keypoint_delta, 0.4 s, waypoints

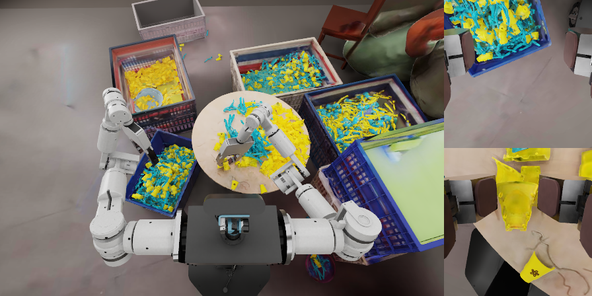R 6 1299 570, -26 96 -2, 93 26 25, 38. L -404 1133 539, 2 100 -9, 74 -8 -67, 102. Camera 1354, -1 89 46, 100 1 0

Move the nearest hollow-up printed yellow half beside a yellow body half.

R466504526491493533477496468 L500500500500500500500500500
